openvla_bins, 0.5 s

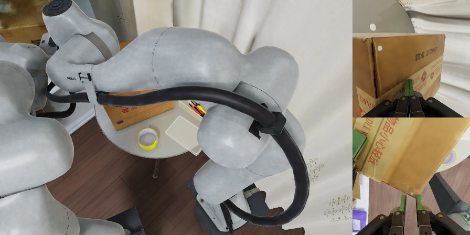R -262 -93 882, 0 45 89, 84 48 -24, 20. L -275 -195 959, 70 -8 71, 52 -62 -59, 0. Camera 1055, 0 -45 -89

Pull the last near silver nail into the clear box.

129 134 140 128 128 128 57 128 128 128 128 128 128 0
